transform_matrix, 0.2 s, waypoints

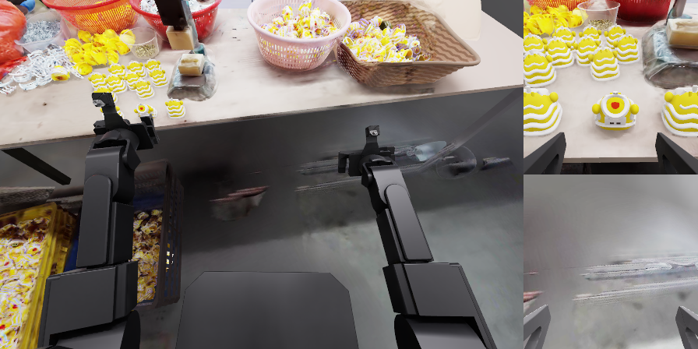R 602 -271 -82, 83 -8 -56, 1 -99 16, 99. L 604 345 47, 94 16 -28, 17 -99 -2, 69. Base. Camera 218 26 442, 50 0 -86, 1 -100 1
right matrix: 0.563 0.011 0.826 0.602 0.137 -0.987 -0.080 -0.271 0.815 0.159 -0.557 -0.082; gripper: 0.099
left matrix: 0.284 0.166 0.944 0.604 0.029 -0.986 0.164 0.345 0.958 -0.019 -0.285 0.047; gripper: 0.069
base: 0.000 0.000 0.000

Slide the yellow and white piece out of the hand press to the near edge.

left matrix: 0.278 0.162 0.947 0.588 0.034 -0.987 0.159 0.341 0.960 -0.012 -0.279 0.069
base: 0.000 0.000 -0.001
